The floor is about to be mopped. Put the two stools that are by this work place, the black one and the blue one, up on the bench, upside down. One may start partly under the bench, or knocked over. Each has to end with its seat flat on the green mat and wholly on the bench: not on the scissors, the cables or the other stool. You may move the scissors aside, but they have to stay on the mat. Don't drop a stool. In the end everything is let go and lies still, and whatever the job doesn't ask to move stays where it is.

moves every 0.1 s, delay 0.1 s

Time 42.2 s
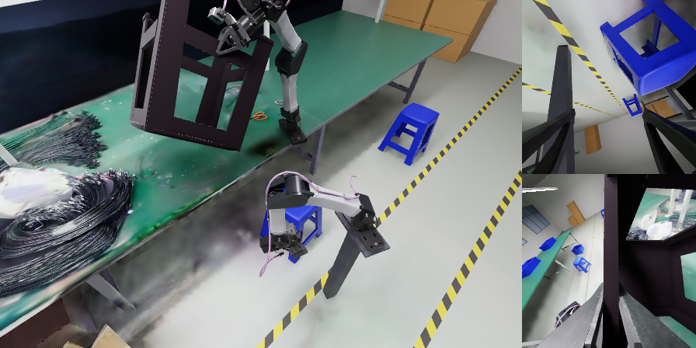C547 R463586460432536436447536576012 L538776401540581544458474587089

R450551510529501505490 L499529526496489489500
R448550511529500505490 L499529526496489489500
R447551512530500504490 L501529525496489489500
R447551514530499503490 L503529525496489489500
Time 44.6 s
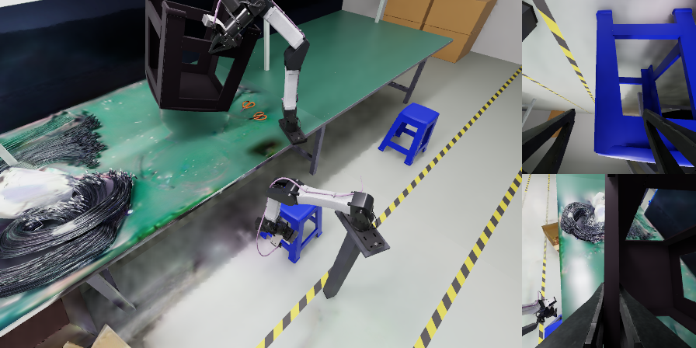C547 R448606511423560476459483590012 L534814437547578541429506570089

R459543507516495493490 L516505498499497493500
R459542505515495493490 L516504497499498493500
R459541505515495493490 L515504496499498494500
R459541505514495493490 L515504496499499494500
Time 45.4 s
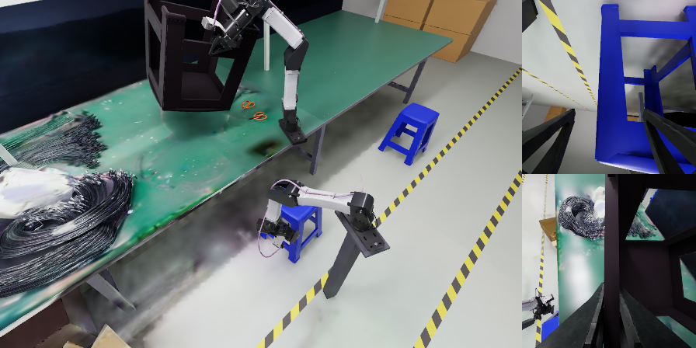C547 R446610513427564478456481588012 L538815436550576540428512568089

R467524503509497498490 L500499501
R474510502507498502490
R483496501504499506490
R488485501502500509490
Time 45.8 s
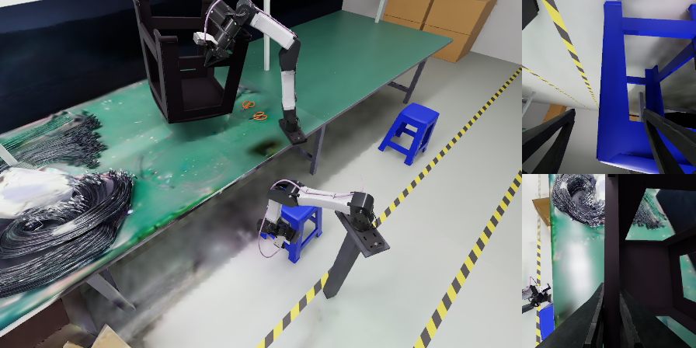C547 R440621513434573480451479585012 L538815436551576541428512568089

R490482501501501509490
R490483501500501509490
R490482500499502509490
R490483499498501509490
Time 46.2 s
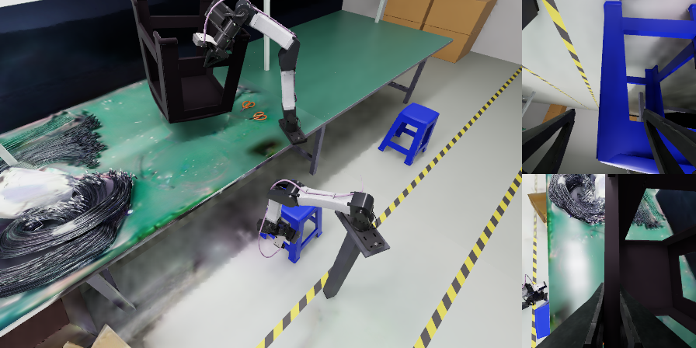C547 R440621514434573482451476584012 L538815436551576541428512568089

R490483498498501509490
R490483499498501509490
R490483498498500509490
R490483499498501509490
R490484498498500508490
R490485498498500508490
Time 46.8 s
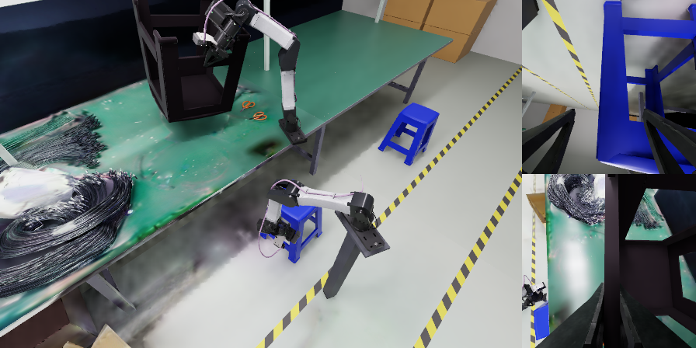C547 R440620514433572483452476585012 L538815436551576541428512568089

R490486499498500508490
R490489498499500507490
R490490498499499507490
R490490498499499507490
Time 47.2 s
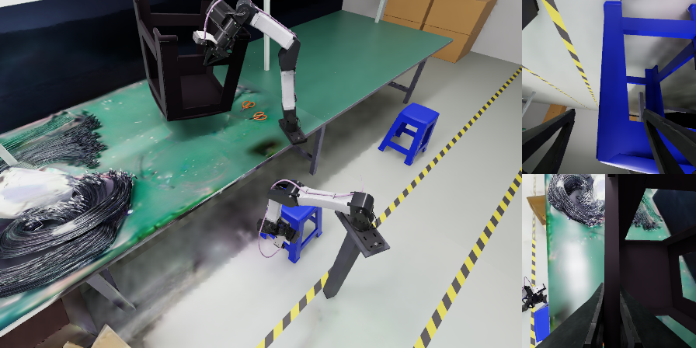C547 R440619514432572482453476585012 L538815436551576541428512568089

R490490499499500507490
R490490497499499507490
R490490497499499507490
R490489498499499507490
R489489498499500507490
R489488498499499507490
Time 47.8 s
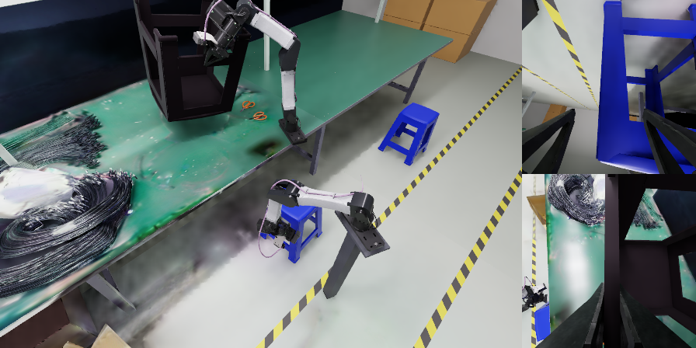C547 R440619514433572483453477585012 L538815436551576541428512568089

R489488498499499507490
R482496507499501504490 L501503502
R476503514498503501490 L502505505501500501500
R470512523498505497490 L503508507
R464521531498506494490 L506511508
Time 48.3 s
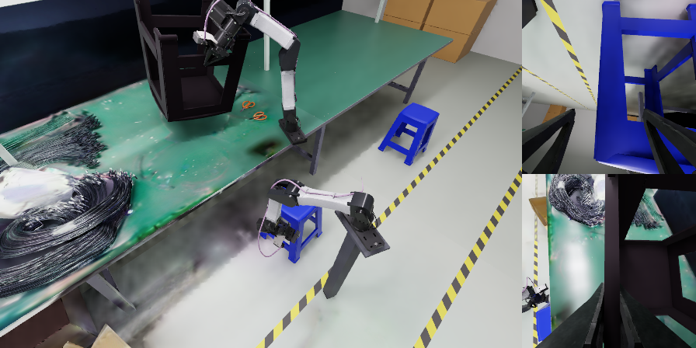C547 R439620516433572482454479586012 L538815438550576540428511568089

R466525528499505493490 L507511507502499500500
R471530528498504490490 L507511507
R476530526496503489490 L507511507
R480525522495502491490 L505510507
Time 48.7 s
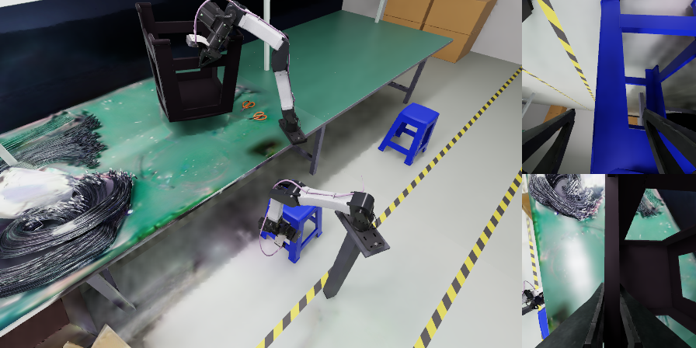C547 R431628527439578486459485590012 L540819439550576541428511568089

R482527524495503491490 L506510508
R484530526494503490490 L507511508
R486528523494503491490 L506511507
R485532527494503491490 L507511506
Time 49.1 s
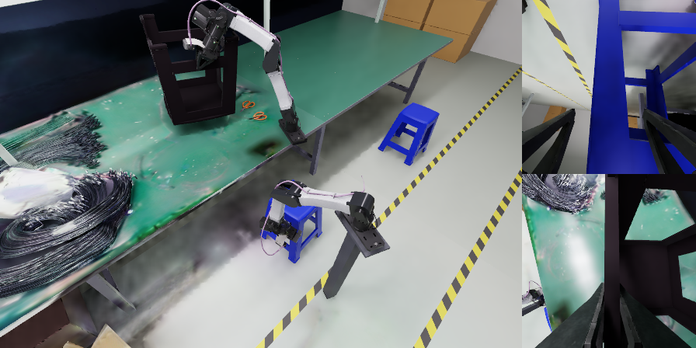C547 R427634535444582485463491592012 L542821442550576541428511568089

R485534529494503491490 L507511506
R486531525494502492490 L506510506
R484531521495501494490 L507511507
R484530516497499496490 L508513508
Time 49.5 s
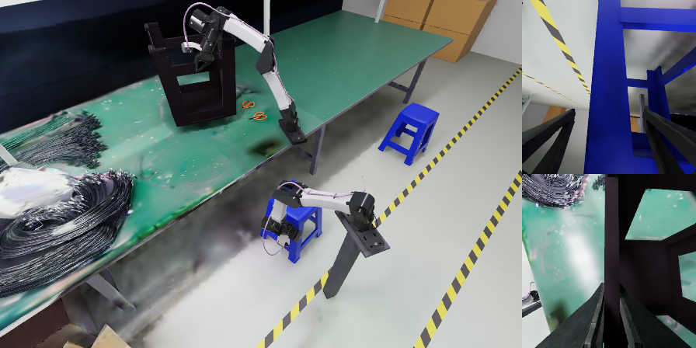C547 R423642545449585486466495594012 L543824443550576541428511568089

R485525509497498499490 L508513507
R483525505498498500490 L508512507
R484521503498498501490 L505507504
R488512501498499502490 L503504503
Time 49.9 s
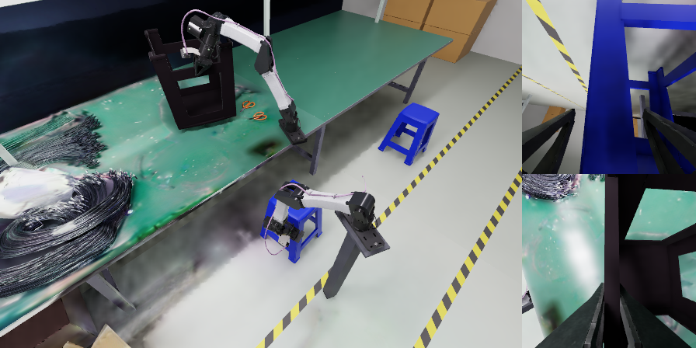C547 R420649547451586485464496593012 L545828445550577541427511568089

R491504500498500503490 L502502502
R493500500498500503490 L502501502
R496498499497500502490 L502501502
R498498499497501502490 L502501502
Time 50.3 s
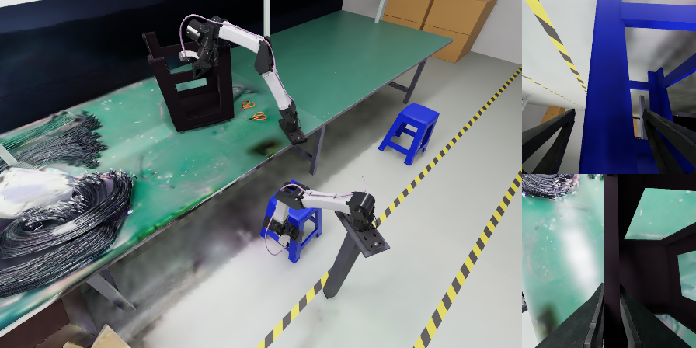C547 R418651548450585486463494593012 L545828445550576541427511568089

R499498498497501501540 L502501502501500500460
R500498498497501501540 L502500501501500500460
R504501495494502498540 L504500500500500499460
R513524491488503487540 L502499501501501500460
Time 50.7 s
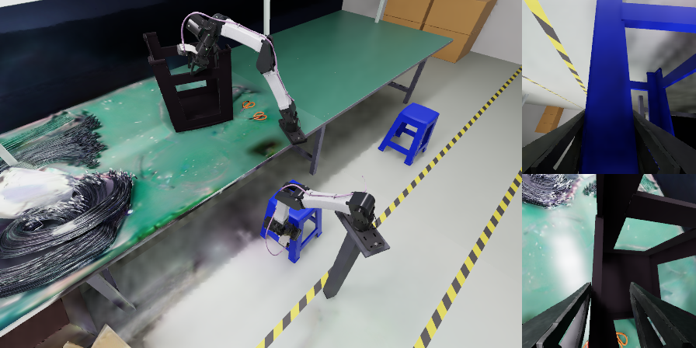C547 R414638550434575493464477591056 L545828445549576542426511566052

R515546491486503479534 L503499501501501500460
R516555490486503476515 L502499501501501500460
R517551490487502477500 L502499501
R520541490490501480500 L503499501
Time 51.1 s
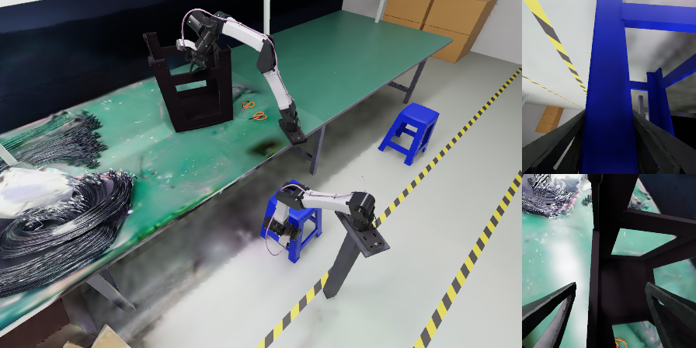C547 R413643550437577489465484592089 L545828445549576542426511566052

R521527491493500484500 L502499501
R521508491495500490500 L502498501
R517495491496500495500 L502497501
R514480489496499501500 L502495501
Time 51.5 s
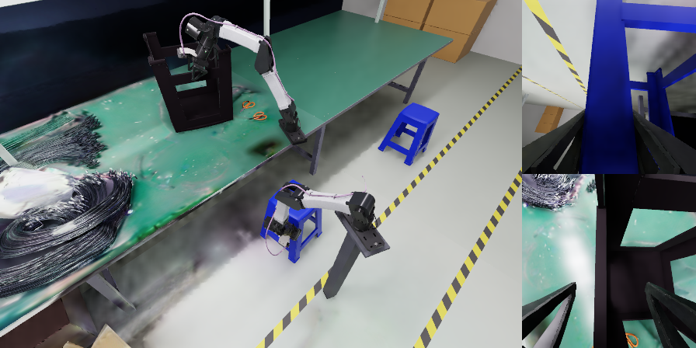C547 R416648548445582485465494593089 L545828445549576542426511566052

R512466487496498506500 L501493501
R513455483495498509500 L498490501
R515447481495498511500 L495487501502502501490
R516453482496498509500 L494486501502503502490
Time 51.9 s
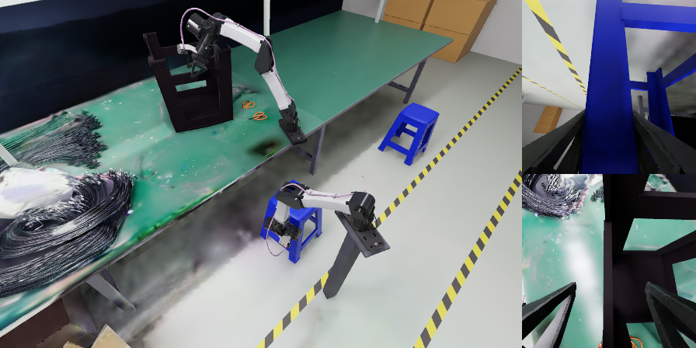C547 R415641546439577481465496593089 L546828444548577542425511566052

R521460477497498506500 L485482496503505505490
R524469474497497503500 L478479492503507507490
R525474474498498501500 L471476491504508509490
R523477474498497501500 L468476492504508509490
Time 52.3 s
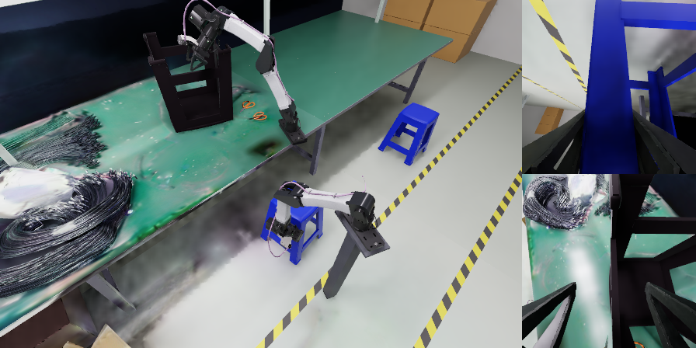C547 R417633542435573478465497594089 L548827440548578540427510567051

R520482479 L467478499505507509490
R518484483 L465477503505507509490
R517486486 L464477505506507510490
R517488486500498499500 L462477505507507510490
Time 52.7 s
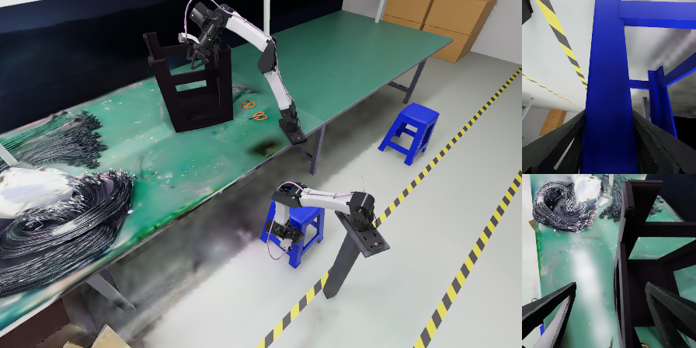C547 R419630538435572476464499593089 L547825437548579538429510569051

R517488486 L461477506507507511490
R518488486 L460477507507507511490
R516488486 L459477508508507512490
R516489487500498500500 L458477509508506512490
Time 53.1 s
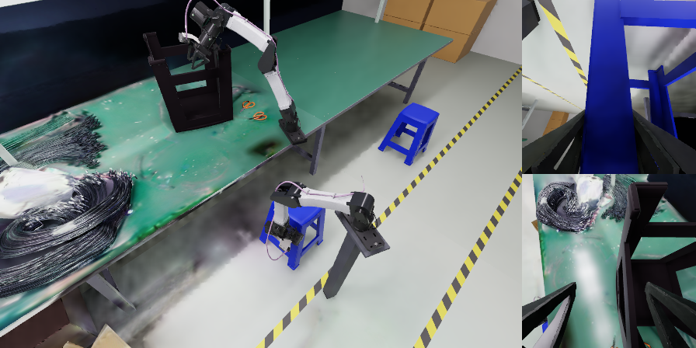C547 R420629536435572475463500593089 L546824434548580536430509571051

R516490490 L459479511508505511490
R516490492 L460480513508504510490
R515490493 L461481515508504510490
R513490493 L461481515508504510490
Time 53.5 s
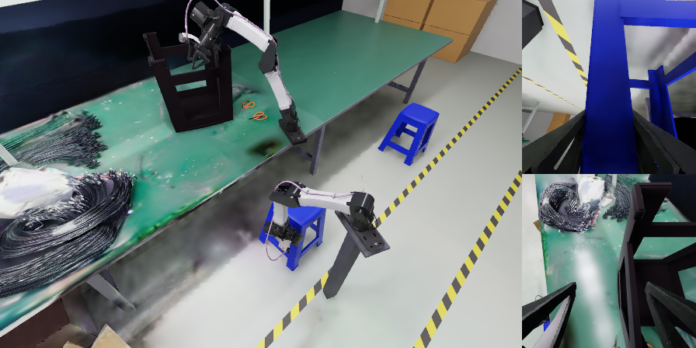C547 R421629535436572474463500593089 L546823433548580536431509572051

R513491493 L461481515508504510490
R512491494 L461481515508504510490
R509493495 L463481515508504509490
R505498498 L467484516508502508490
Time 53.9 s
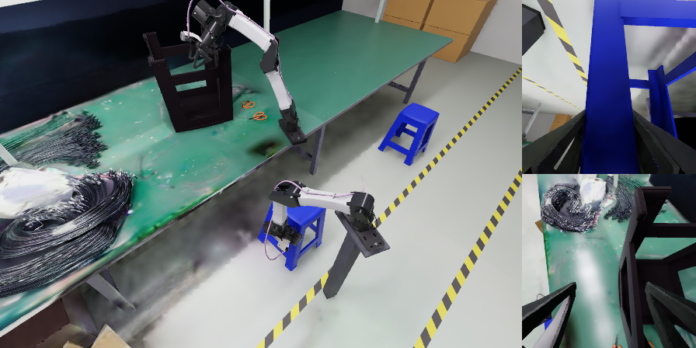C547 R424626533435571474463500593089 L543822433547581534433507574051

R500502500 L474488516508501507490
R498504501 L481492515508500505490
R497504501 L489496512507499503490
R497503501 L494498510506499501490
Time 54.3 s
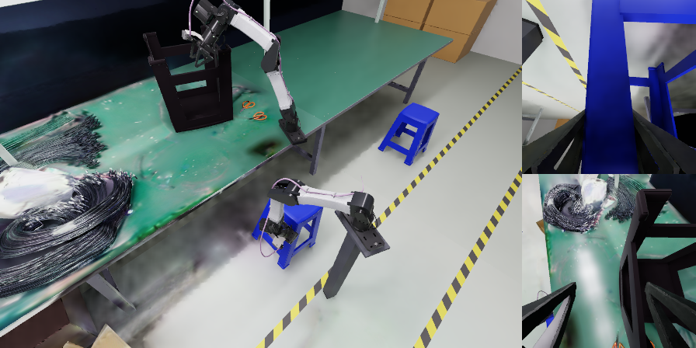C547 R425626533435572474462500593089 L538819434544583535435503576051

R497503501 L494499510505498501490
R497503501 L494499509505498501490
R497503501 L495499509505498501490
R497503501 L495499509505498501490
R497503501 L495499508505498501490
R497503501 L495499508505498501490
R497502501 L496499508504499501490
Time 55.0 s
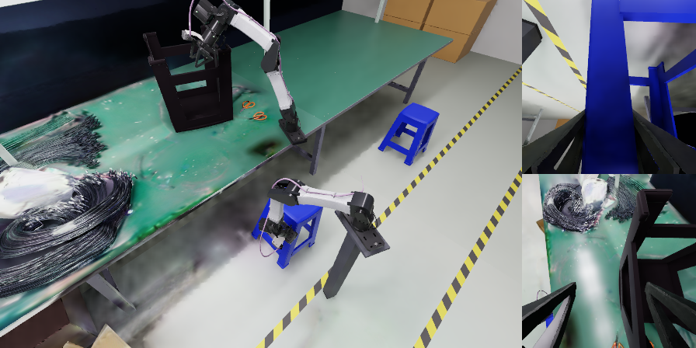C547 R425626533436572474462500592089 L537819435544582536435502576051

R498502501 L497499507503499501490
L499500505
L500500505
R500498501 L500500505
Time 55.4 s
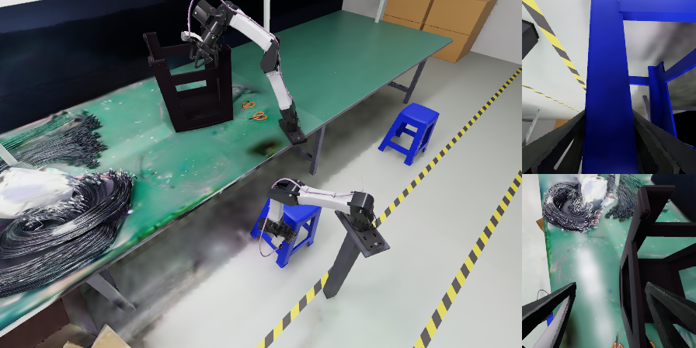C547 R424627533436572473462500592089 L537819435543582537434501575051

R500498501 L500500505
R500498501 L500500504
L499500504
L499500504503500501490
L499500504503500501490
L499500504503500500490
L499500504
L499500504
R504497493499500499500 L490494496504502505490
R507496485498499499500 L481489489504505509490
R511496478496499498500 L472483481505508514490
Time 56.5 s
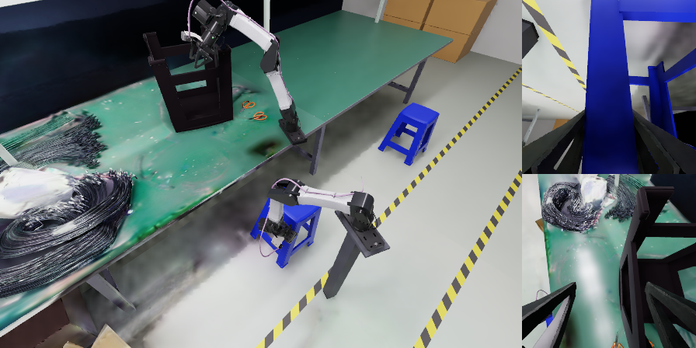C547 R424626532436572473461500592089 L537819434543582538434499575051

R514498474495499496500 L460477476504511518490
R516496476494499496500 L453474475502511519490
R517495476494499497500 L453472469499511518490
R519498475493499495500 L464473462496511514490
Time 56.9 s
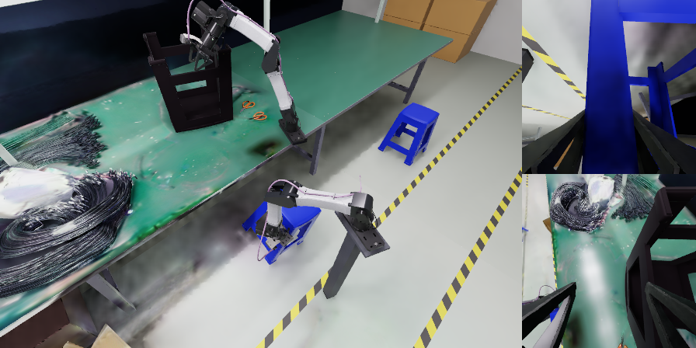C547 R425627525439573469459504591089 L522814431526585546443475578051

R519499474493499495500 L485477455493511508490
R517499472492498495500 L510479449491510498490
R517502471491498494500 L529481447491510490490
R516502471491498494500 L540482449491510485490
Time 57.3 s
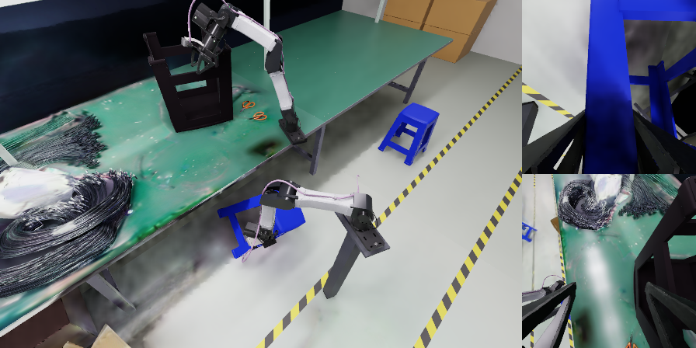C547 R429628517443574465457510590089 L501807422502588547462457582051

R516502469490498494500 L544478451493509482490
R516500469490497494500 L543471452495508481490
R516500469490497494500 L541467455497507480490
R516499469490497495500 L541464457499506480490
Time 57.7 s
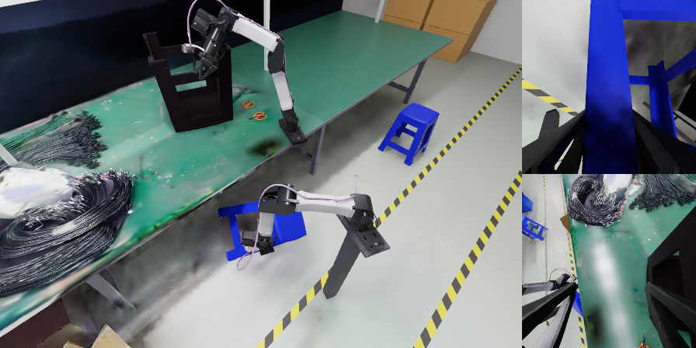C547 R432631509449575458455518588089 L499801409499589545476456587051

R518501469490498494500 L544462460500506479490
R518500470490498494500 L551463464502506477490
R517497470490498495500 L559464467503506475490
R513496478492498497500 L567474481503503471490
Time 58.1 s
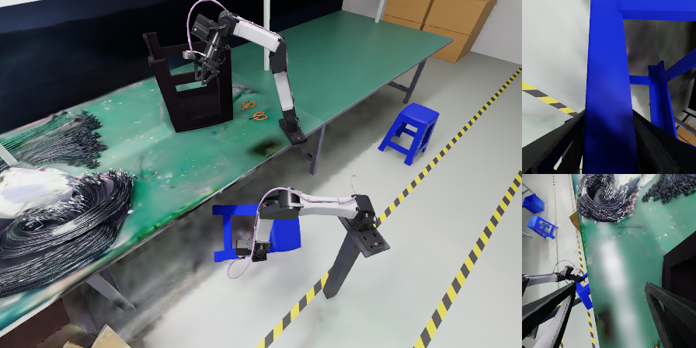C547 R436633500455576452455527585089 L490791396490589544491455589051

R510495486494499498500 L573483495504500467490
R507494494495500499500 L576490506504498464490
R506494496496500499500 L577493511504497463490
R507494496496500500500 L576493512504495462490
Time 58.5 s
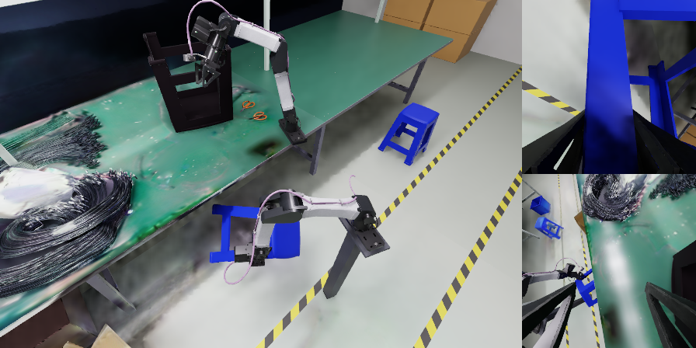C547 R437633497457575450455530584089 L489789391489589544497455589051

R507494497497500500500 L575493511504494462490
R510497488495499498500 L569482499505496466490
R511499481494498497500 L560473488506499471490
R513504473493496494500 L551463479507502477490
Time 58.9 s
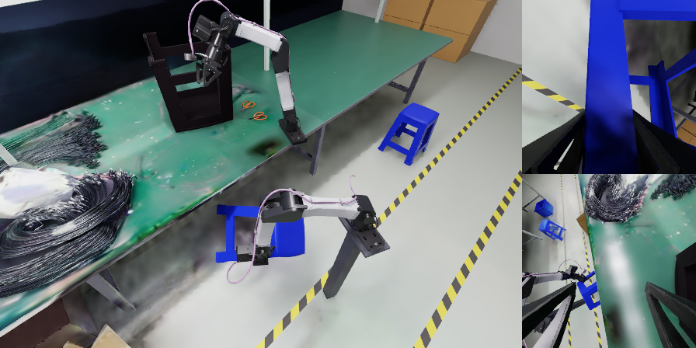C547 R439632495458573447455533583089 L496788392496589545493455589051

R512506470493496493500 L543458471508504482490
R511506471493497494500 L542457473509506484490
R512506472493497493500 L547457478510507484490
R513505472493498494500 L555458486512509482490
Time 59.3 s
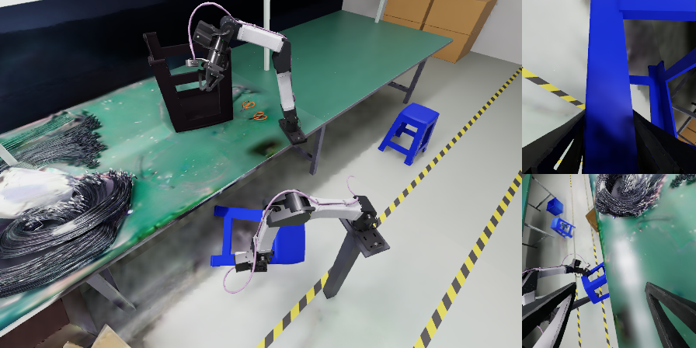C547 R443635485466573440454542578089 L490776377488589543501456590051

R512503473493498495500 L563461492514509480490
R513504472493497494500 L567461495515509479490
R507501481495498496500 L567471505514506476490
R507502480494498496500 L565468504514506477490
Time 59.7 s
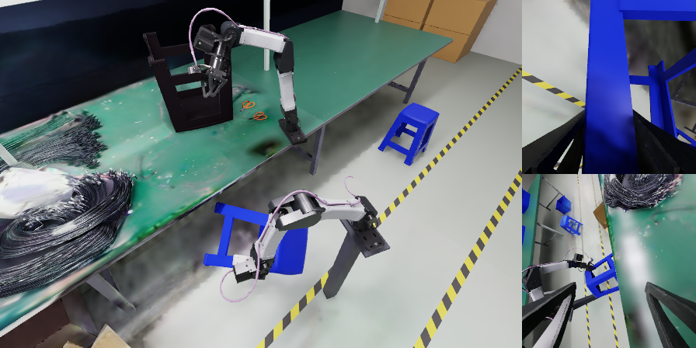C547 R448636477472571435454549573089 L491767367484588545514457589051

R508504479494498495500 L562466504515505478490
R512507473493497493500 L562459501515506480490
R514505469493496493500 L562454499516505482490
R514504469493497494500 L562453500516505482490
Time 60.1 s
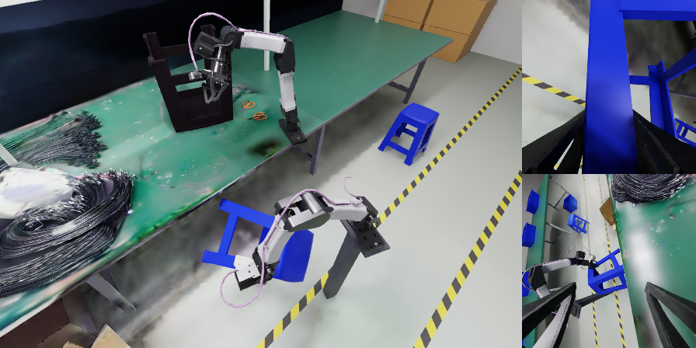C547 R451638470479568430455556569089 L491758360479587546524459588051

R515503469492497494500 L561452505516505483490
R516503469492497493500 L560452511517505483490
R510500479493498495500 L561465521518503478490
R509500479494498496500 L560467523519502478490
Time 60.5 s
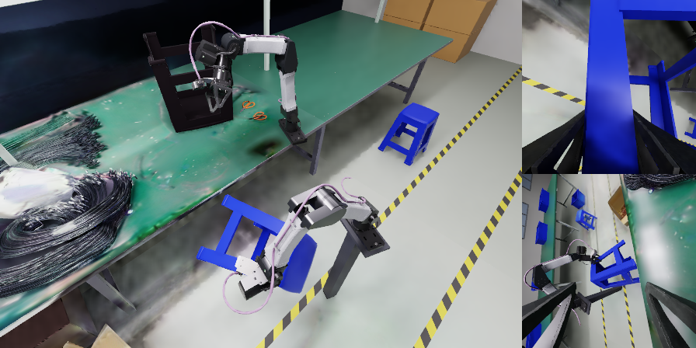C547 R456640460487565425457564563089 L491744352471584545536466587051

R510501477493498495500 L559465525520502479490
R515503470493496494500 L559457523519502481490
R517503468492495493500 L556451521519501483490
R517502468492496493500 L553448521519500485490
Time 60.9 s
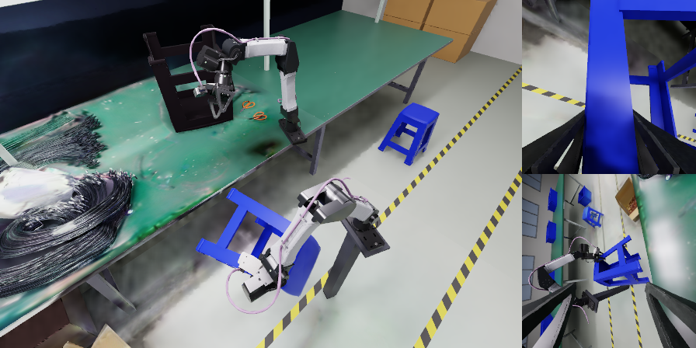C547 R461641452493561421459570558089 L493734349467582547544469585051

R516503468492496492500 L551449523519500487490
R516502469492496493500 L552453526520500486490
R517501468491496493500 L553455528520500486490
R517503468491496492500 L553456529520500487490
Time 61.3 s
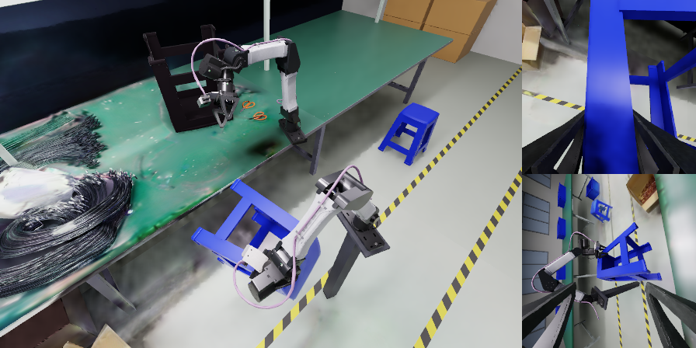C547 R467643442502556417463578551089 L494718346457577547551479583051

R517502468491496492500 L552457529520500488490
R517499468491496493500 L550456529520500490490
R517499468491496493500 L548455529520500491490
R516501469491495493500 L547457529520500492490
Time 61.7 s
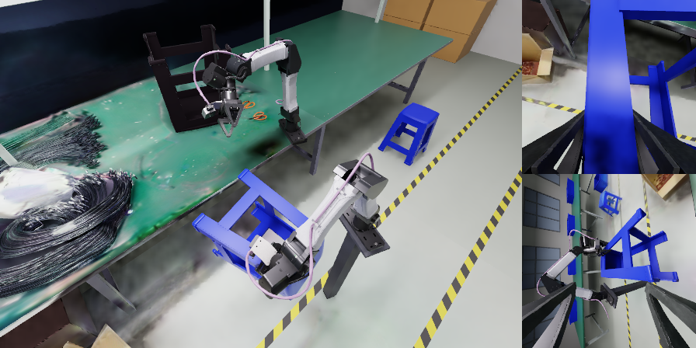C547 R474645433511549413468584543089 L497704345448572547557488581051

R517503469491495492500 L546457531520500493490
R517504468492495492500 L545458532521500494490
R516505468493495492500 L544460532521500494490
R515506469493495492500 L542462532521499494490
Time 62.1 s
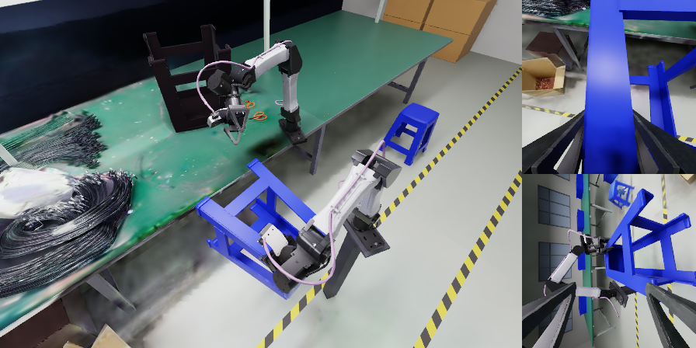C547 R481644424520540411472590534089 L502689345440565547562501579051

R512509471494496492500 L539466532521499494490
R510513475495497492500 L536471531522499493490
R507512478496497493500 L533477530523499491490
R504510483497498495500 L530485528523498489490
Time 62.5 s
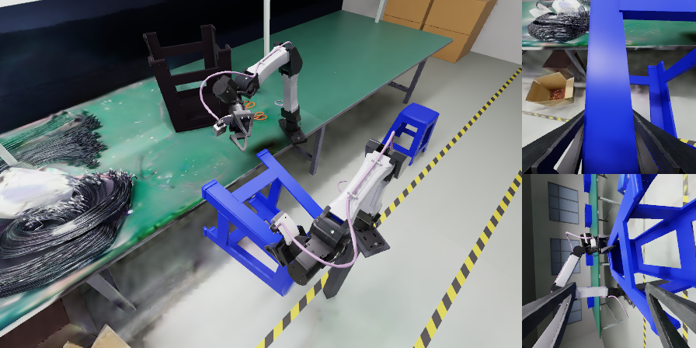C547 R486645418527533410478593528089 L505678347433558547563511577051

R502508485498498496500 L529488527523497487490
R502509487499499497500 L527489527523497487490
R502511487499499497500 L527490526523497487490
R502513488500499497500 L526491525523497487490
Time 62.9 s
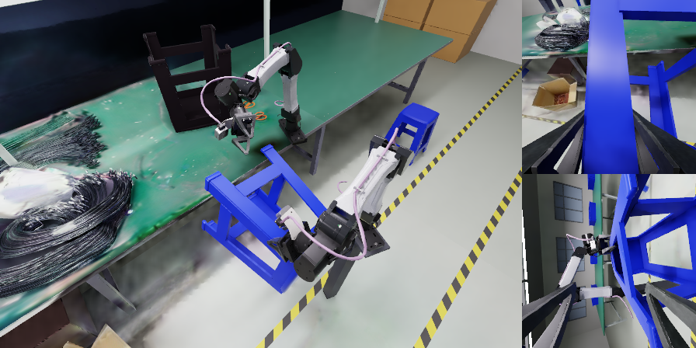C547 R488644415529529409480595524089 L507674348431555547564515576051

R502514489500499497500 L525492525523497487490
R501514489 L524492524523497487490
R501514489500499498500 L524492524523497488490
R500514490 L523495524523497487490
